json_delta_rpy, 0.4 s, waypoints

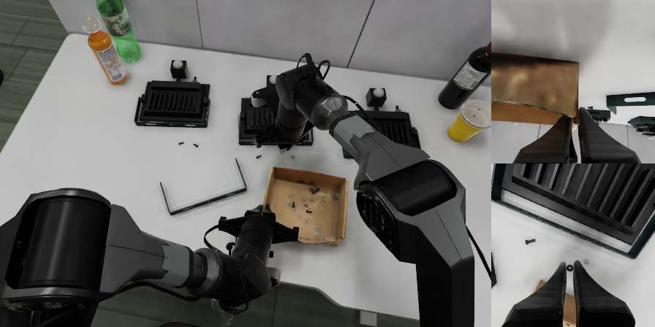R 400 -39 53, 5 3 -100, 54 -84 0, 6. L 240 -20 50, 73 -4 -68, -2 100 -8, 6. Camera 13 -28 705, 45 9 -89, 19 -98 0

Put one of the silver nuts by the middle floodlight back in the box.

{"right": {"position": {"x": -41.0, "y": -36.3, "z": 57.6}, "rotation": {"roll": -0.2, "pitch": 0.0, "yaw": 0.1}, "grip": 0.01}, "left": {"position": {"x": 0.0, "y": 0.1, "z": 0.0}, "rotation": {"roll": 0.1, "pitch": -0.1, "yaw": 0.0}, "grip": 0.03}}
